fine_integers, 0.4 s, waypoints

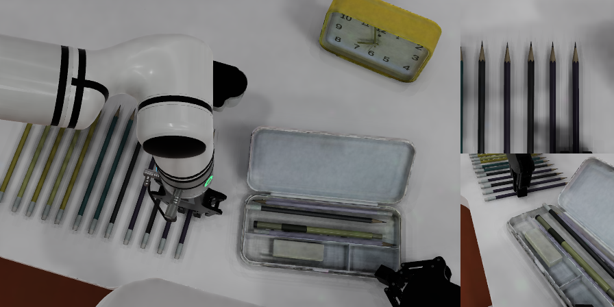R 249 -150 25, 29 69 -67, 92 -39 0, 0. L 274 105 14, 0 1 -100, -2 -100 -1, 14. Camera 109 9 752, 32 8 -94, 25 -97 0
24863,-15037,2516,-20941,-13932,-9385,0,27449,10460,1375,-31326,306,10,1419

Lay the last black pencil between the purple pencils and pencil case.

24867,-15048,2522,-20971,-13930,-9362,0,28029,7562,4504,-30150,6782,-331,1390
